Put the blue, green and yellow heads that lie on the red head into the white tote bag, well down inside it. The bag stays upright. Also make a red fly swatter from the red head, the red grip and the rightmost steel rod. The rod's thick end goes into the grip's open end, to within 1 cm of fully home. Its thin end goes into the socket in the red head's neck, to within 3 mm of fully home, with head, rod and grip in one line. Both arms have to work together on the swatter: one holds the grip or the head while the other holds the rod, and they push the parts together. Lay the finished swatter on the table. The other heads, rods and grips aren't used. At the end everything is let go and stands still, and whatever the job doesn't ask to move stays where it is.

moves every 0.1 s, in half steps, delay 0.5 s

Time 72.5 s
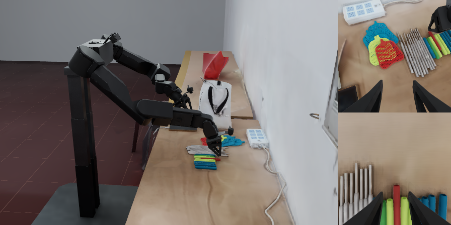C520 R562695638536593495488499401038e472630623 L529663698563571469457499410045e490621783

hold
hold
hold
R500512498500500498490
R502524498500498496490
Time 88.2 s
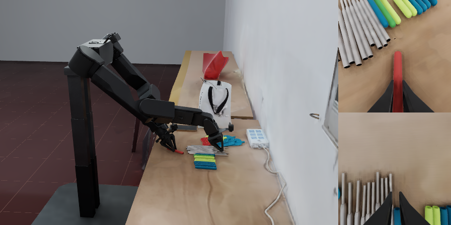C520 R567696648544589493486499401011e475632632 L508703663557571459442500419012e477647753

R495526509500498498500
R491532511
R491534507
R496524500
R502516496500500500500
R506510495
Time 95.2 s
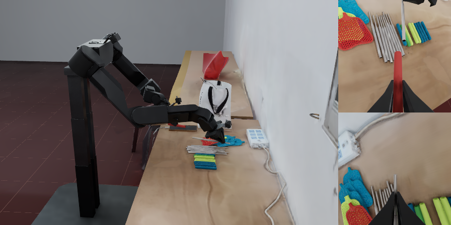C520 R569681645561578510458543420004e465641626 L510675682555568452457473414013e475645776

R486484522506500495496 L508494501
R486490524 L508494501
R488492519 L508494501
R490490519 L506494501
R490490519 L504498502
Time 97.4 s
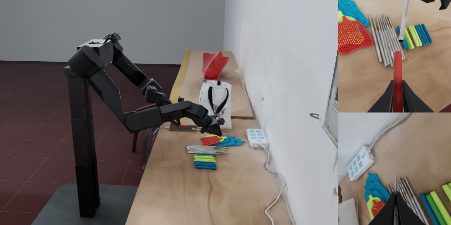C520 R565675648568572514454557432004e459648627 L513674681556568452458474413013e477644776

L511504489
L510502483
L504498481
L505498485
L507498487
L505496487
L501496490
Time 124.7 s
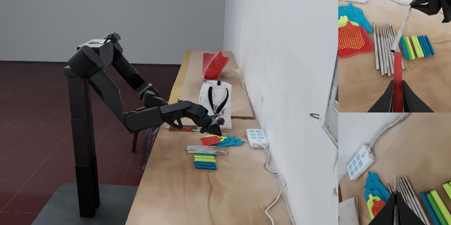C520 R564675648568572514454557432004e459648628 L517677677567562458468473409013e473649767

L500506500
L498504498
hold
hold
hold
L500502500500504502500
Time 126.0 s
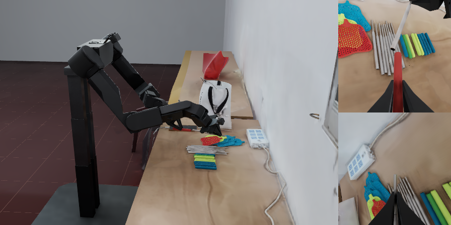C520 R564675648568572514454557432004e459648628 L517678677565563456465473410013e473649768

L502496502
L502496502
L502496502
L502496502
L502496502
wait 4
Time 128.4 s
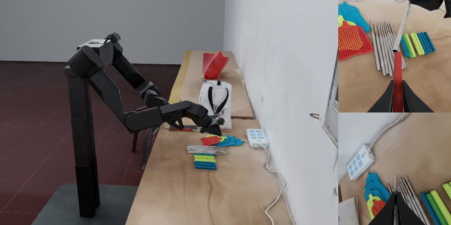C520 R564675648568572514454557432004e459648628 L518678678563562454462473411013e474648770

L508504503
L509504505
L511504507
L511504507
L511502505
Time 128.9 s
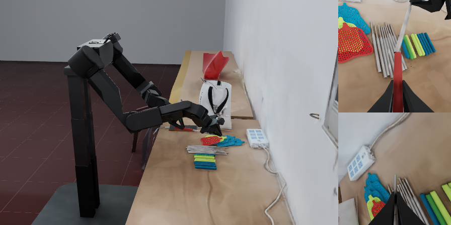C520 R565675648568572513454556432004e459648627 L519677678563562454461473412013e474647771

L509502505
L509502505
L509502505
L509502505
L509502505
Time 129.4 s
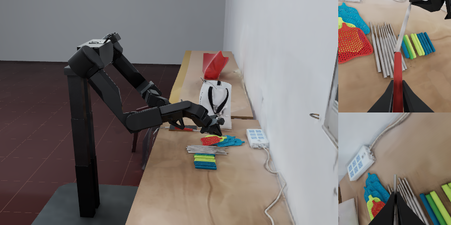C520 R565675648568572513454556432004e459648627 L520678678562563453461474412013e475647771

L508502503
L506500503
L506498503
L504498502
L504498502
L504498502
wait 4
L502498504
L504498504
L504498504498502500500
L504498504
L504498504
hold
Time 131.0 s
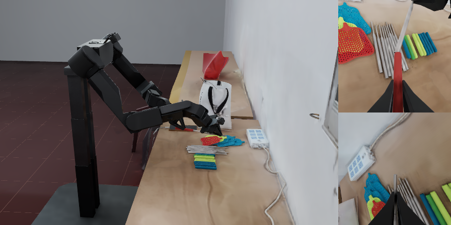C520 R565674648568572513454557432004e459648627 L520678678563563454461474412013e475647771

hold
hold
hold
L502498502
L502498504
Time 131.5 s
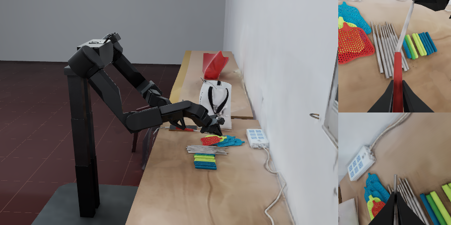C520 R565674648568572513454557432004e459648627 L521678679562563453460473412013e475647772

L505498506
L505498506
L504498504
L502500504
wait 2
L502500502
L504500500502502500500
L504500502502504500500
L506500501500506500500
L506500501500508498500
L506498501500508498500
L506498501500510500500
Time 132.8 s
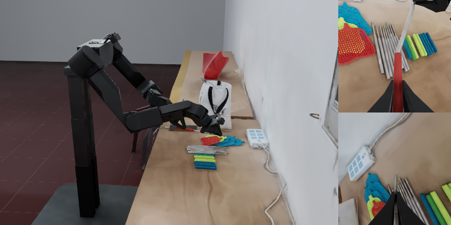C520 R565674648568572513454557432004e459648627 L521678679561563452460473413013e475646774

L506496501500510500500
L506494501500510498500
L506496499500510498500
L506496499500510500500
L506496497500508500500
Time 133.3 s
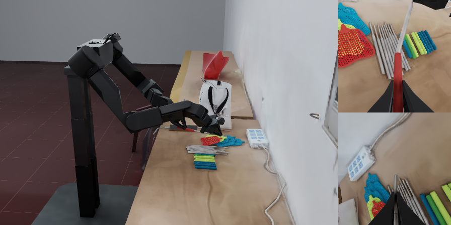C520 R565674647568572513454557432004e459648627 L522679681557563448453473416013e476644777

L504496500500508498500
L502500498500508500500
L502500498500506500500
L504500496500506500500
L503500494
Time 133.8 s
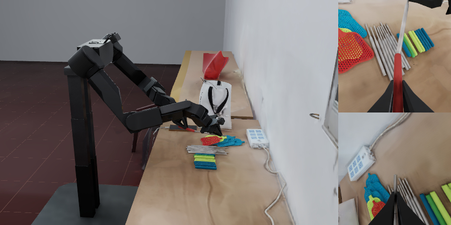C520 R565674647568572513454557432004e459648627 L524678681554563444447473420013e477642780

L503500494
L501500492
L501500492
L499498492
L499498492
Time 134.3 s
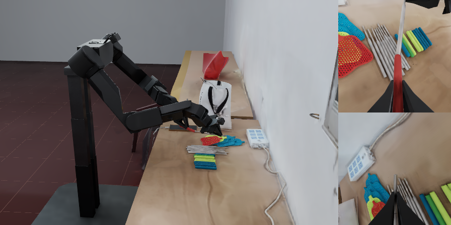C520 R565674647568572513453556432004e459648627 L525678681551562441443474422013e477640781

L499498490
L499498490
L497498490
L497498490
L497498490
L497498490
L497498490
L497498490
L497498494
L498502496498502496490
L496506496495504494490
L494510497493504493492
R499502506 L492510501493502493495
R499502506 L492510501493502493495
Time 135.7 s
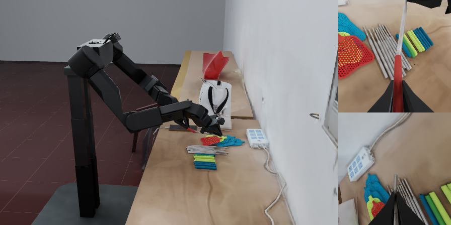C520 R565674647568572513453556432004e459648627 L525678682551563441443474422013e477640782

R499502506 L494510501493502491490
R499502506 L494510501493502493490
R499502506 L492510501493502493490
R499502506 L492508501495502494490
R499502506 L492508501
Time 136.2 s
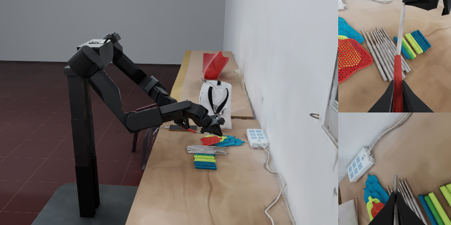C520 R565674646568572512453556432004e459648627 L526679681553556437440473425012e476641783

R499502506 L492506501
R501502506 L492506501
R501502506 L492506501
R498502504 L490506501
R498502504 L492506499
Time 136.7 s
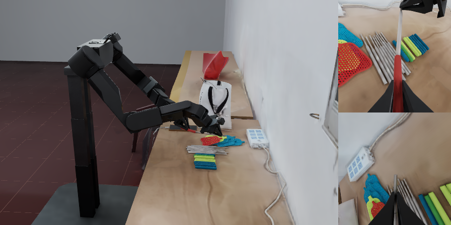C520 R565674646568572513453556432004e459648627 L526680681556550434437473427012e474643784

L492504499
L494502499
L494502499
L494502497
L494500497
L496500496
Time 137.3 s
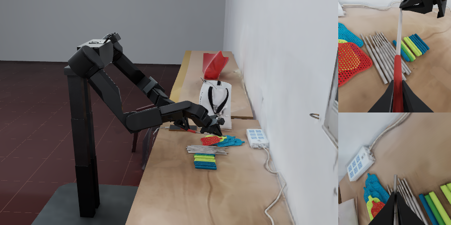C520 R565675647568572513453556432004e459648627 L526680682556550434437473427012e474643784

L496500498
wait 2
L498502498498500498490
L500504498495500494490
L502504498493502493490
R502498496 L504504498493502493490
R502498496 L504508498493500493490
L504508500493500493490
L504508496493500495490
L501506492493500495490
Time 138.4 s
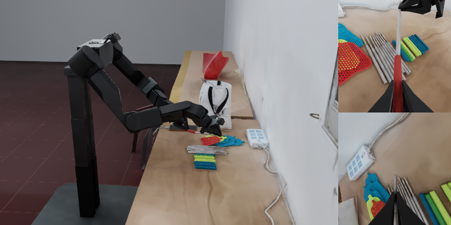C520 R564675648568572513454556432004e459648627 L525681681557545432436473428012e472644784

L503504492496500496490
L505506493496500496490
L507504493
L511500491
L511500489
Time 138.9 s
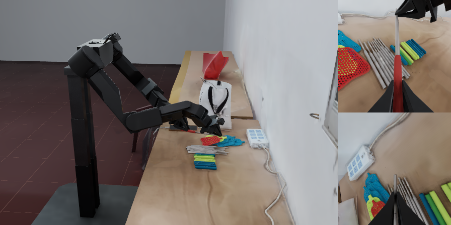C520 R564675647568572513454556432004e459648627 L526681681559538429433473430012e471645785

L513500489
L511498489
L509498491
L507498491
L507498491
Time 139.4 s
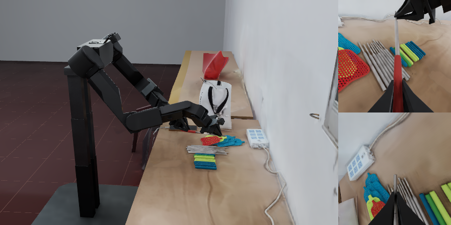C520 R564675647568572513454556432004e459648627 L526681680560536428433473431012e471646785

L507498491
L505498493
L502498496
hold
hold
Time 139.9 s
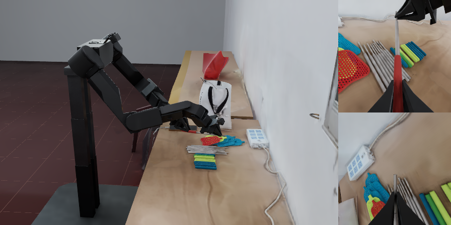C520 R564675648568572513454556432004e459648627 L527682680560536428433473431012e471646784

hold
R496500504 L505498493
R493500509 L509498491
R491500509 L507498491
R493502507 L502500496
R495504507 L498504500
R496504504 L498504500
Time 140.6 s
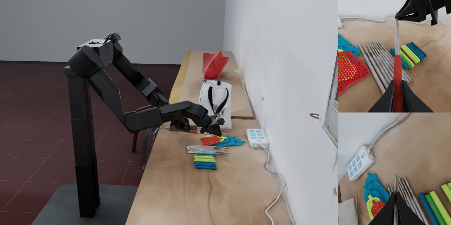C520 R564675648568572513453556432004e459648627 L529681679560536428433474431012e472646783

R496504504 L498504500
R496504504 L498504500
R496502504
R498502504
R498502504
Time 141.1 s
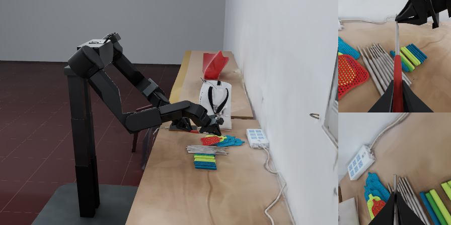C520 R564674648568572513453557432004e458649627 L529681678560535428433474431012e473645782

R498502502
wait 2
L498502500500500500517
L498502500500500500517
L498502500500500500514
R504496500 L496502498
R506492499 L496502498
R506492499
R504494500
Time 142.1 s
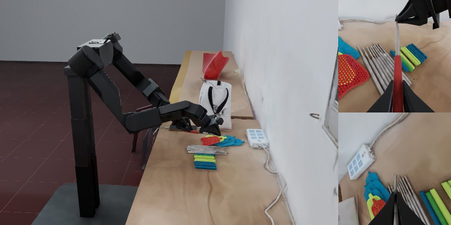C520 R563676649568573514453556432004e458649627 L530681678560535428433474431027e473645782

R504494500 L485506510509504509500
R504494500 L474510519518508518500
R504494498 L466500522520510520500
R502496500 L469492527520510518500
R502498500 L469492527518510518500
L465498528520512518500
L465500528520512518500
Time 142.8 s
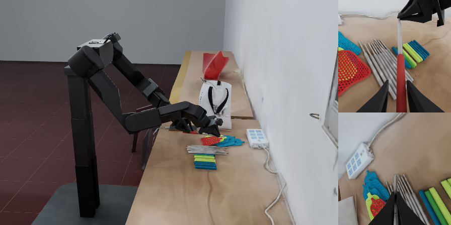C520 R563676649568572514453556432004e458649628 L527685680555548431435473429027e473644783

L467500530520510518500
L480496520511506509500
L482494516509506507500
L478500518513506513500
L480498520513506511500
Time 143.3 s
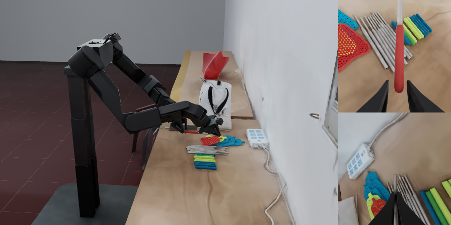C520 R563675649568572514454556432004e458649628 L520687686540567438434473429027e476640786

L488494515507506505500e501492512
L495494507502504502489
L504494502500500500489
L506494499500500500494
L510496497502500500492
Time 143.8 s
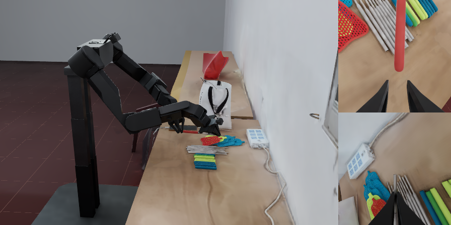C520 R563675649568572514454556432004e458649628 L515688689529579445434474429027e478637787

L514494495502500498492
L515492492
L510494495
L506496499
L506498501
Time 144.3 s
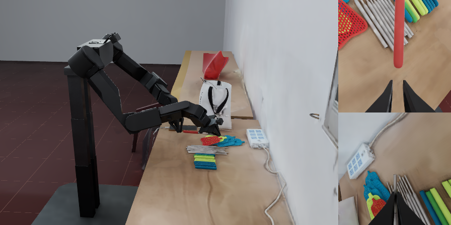C520 R563675649568572514454556432004e458649628 L515688690527580446434474429007e478636787

L506496499
L506496501
L504496500
hold
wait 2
R498500500 L505496493
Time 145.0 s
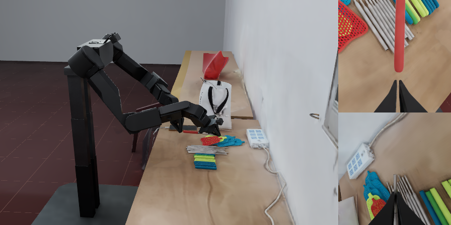C520 R563675649568572514454556432004e458649628 L516687689528579446434475429004e479635786

R496500502 L511494487
R493500507 L512492485
R487502511 L513496487
R486498516 L513498491
R482502520 L515498488
R484506522 L511494491
R481510526 L515490488
